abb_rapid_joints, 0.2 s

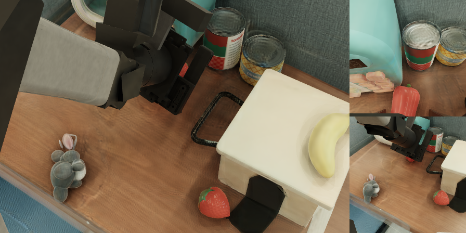R joints 12 99 43 14 8 14, 395 72 24, 76 1 -66, -6 -99 -9, 69. Camera 28 -185 597, 47 31 -83, 55 -84 0
MoveAbsJ [12.2,98.6,43.0,14.2,8.4,14.5], vmax, fine, tool0;
g_MoveTo 69.2;

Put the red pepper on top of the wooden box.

MoveAbsJ [11.9,99.8,44.5,14.3,7.1,13.9], vmax, fine, tool0;
g_MoveTo 68.7;
